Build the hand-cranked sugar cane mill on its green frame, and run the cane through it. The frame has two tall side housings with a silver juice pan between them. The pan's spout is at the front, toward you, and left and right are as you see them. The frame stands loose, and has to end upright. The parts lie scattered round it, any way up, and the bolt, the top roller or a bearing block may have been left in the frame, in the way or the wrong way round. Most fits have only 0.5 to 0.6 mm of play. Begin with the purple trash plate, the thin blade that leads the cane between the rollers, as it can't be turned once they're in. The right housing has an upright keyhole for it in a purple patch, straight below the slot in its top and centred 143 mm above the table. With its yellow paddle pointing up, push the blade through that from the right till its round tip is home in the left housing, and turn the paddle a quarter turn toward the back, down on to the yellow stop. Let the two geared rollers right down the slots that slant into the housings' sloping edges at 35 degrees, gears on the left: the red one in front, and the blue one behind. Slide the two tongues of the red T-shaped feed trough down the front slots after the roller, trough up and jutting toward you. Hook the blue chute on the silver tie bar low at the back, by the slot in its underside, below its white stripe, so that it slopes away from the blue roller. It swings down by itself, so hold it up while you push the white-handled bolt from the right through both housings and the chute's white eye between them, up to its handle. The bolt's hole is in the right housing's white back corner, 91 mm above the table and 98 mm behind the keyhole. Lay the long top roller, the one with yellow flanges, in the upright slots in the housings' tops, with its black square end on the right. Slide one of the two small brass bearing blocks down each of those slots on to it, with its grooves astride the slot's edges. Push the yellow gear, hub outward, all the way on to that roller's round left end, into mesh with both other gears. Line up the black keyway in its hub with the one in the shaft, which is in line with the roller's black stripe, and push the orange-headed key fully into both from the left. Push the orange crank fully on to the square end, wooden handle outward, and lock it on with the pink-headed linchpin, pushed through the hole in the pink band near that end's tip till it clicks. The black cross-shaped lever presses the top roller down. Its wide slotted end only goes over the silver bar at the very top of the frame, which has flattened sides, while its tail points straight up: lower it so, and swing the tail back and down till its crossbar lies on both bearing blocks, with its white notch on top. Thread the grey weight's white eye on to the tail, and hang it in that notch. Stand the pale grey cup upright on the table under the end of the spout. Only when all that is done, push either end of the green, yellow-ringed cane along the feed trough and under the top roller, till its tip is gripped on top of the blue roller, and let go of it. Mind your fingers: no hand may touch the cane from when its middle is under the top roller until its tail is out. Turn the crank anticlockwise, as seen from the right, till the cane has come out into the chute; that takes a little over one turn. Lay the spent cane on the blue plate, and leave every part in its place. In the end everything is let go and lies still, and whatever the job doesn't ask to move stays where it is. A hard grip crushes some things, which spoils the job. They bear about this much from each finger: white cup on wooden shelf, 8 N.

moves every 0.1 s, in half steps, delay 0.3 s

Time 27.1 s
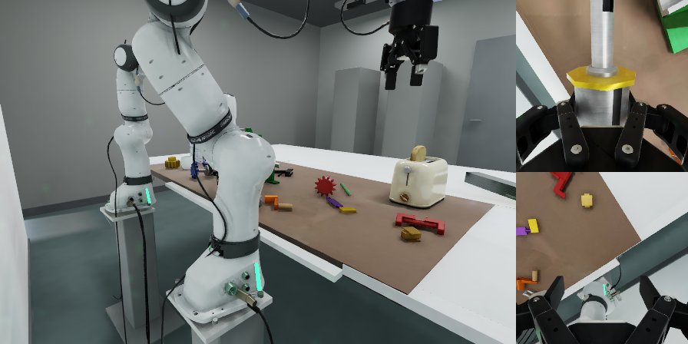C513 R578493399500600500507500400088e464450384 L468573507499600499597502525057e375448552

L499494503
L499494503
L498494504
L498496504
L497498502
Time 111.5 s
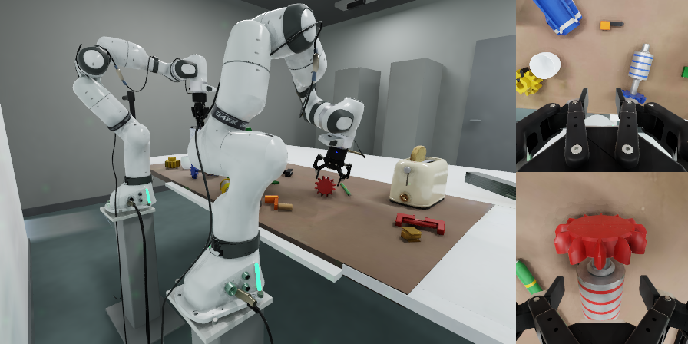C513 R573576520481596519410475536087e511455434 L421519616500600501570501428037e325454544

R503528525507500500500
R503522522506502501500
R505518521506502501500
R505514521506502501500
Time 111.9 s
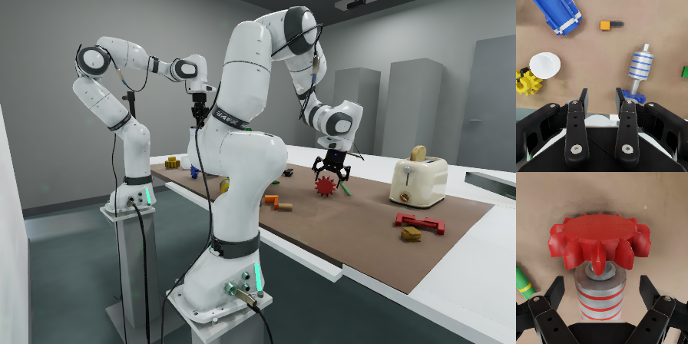C513 R572579521481596519410475536087e512455435 L421519616500600501570501428037e325454544

R505514521507502500500
R505514521507502500500
R505514518
R503510512
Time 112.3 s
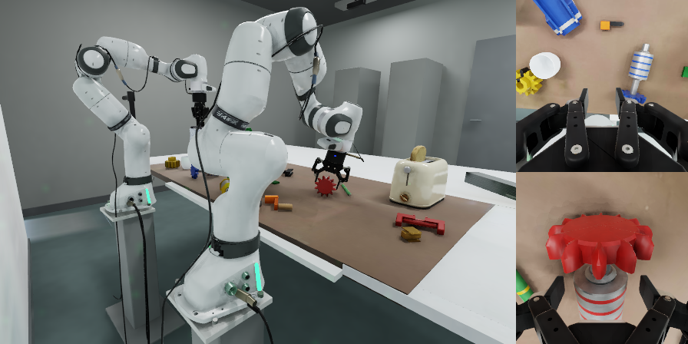C513 R572580521481596519410475536087e512456436 L421519616500600501570501428037e325454544

R505506507
R506498505
R505494504
R505494504
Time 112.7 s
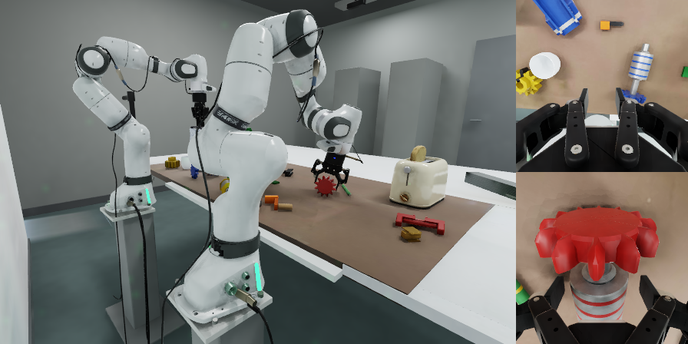C513 R572581523481596521410475536087e512456437 L421519616500600500570500428037e325454544

R501496502
hold
hold
hold
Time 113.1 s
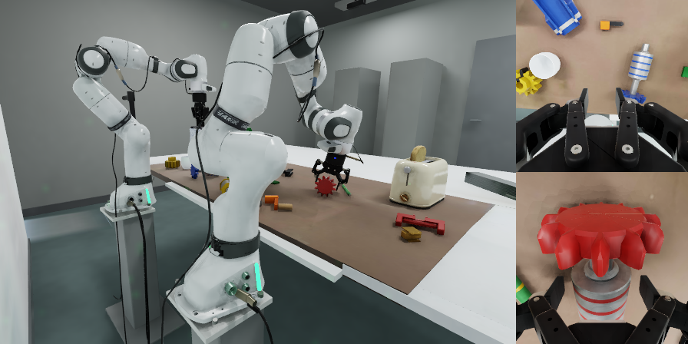C513 R573582523482596522410475536087e513457437 L421519616500600500570500428037e325454544

R497500499499498503460
R499500498499500503460
R499500498499500503460
R502500499498500501460
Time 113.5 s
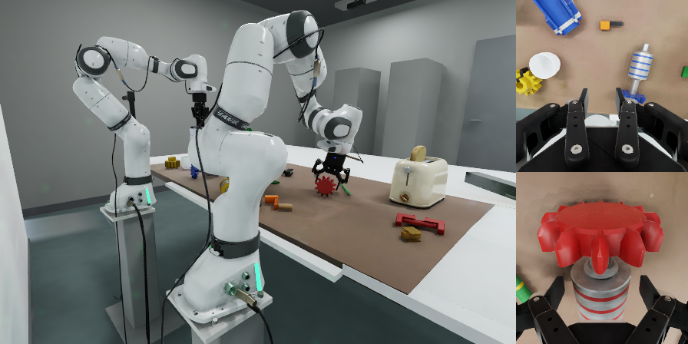C513 R573581524482596522410475536087e513457437 L421519616500600500570500428037e325454544

R500500500500500500460
R500500500500500500460
R500500500500500500460
hold
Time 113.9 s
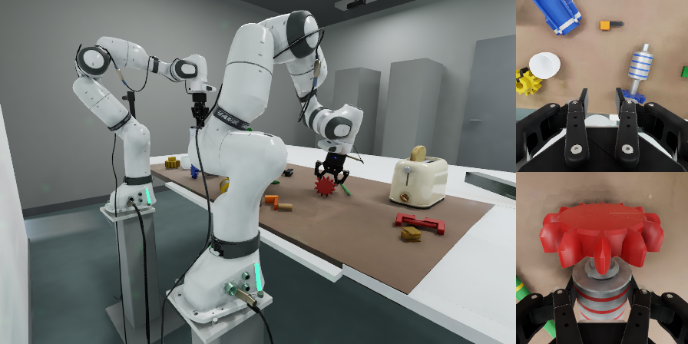C513 R573581524481596522410474536057e513457437 L421519616500600500570500428037e325454544

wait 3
R500484500
R500468500
R500434500
R503402501
R506404498
R505418494
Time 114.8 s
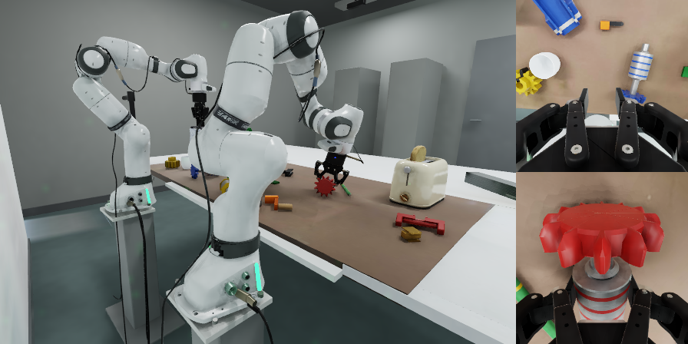C513 R572581524480595522411473536057e513457437 L421519616500600500570500428037e325454544

R504440488498502494490
R501460484497502495490
R501468484497504495490
R503470486497504495490
